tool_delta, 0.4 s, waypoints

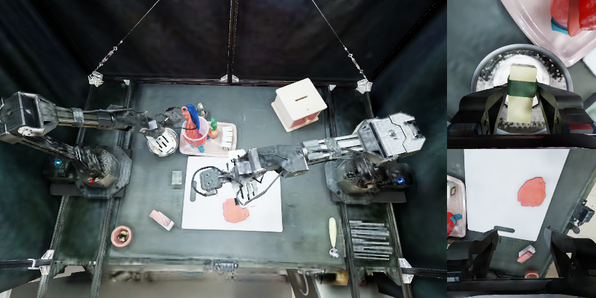R 49 739 171, -16 99 -4, 18 -1 -98, 67. L -219 934 388, 12 99 12, 68 0 -73, 36. Camera 967, 1 93 37, 100 -1 0

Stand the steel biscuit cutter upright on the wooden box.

R500498502500500500501 L499499499500499498511
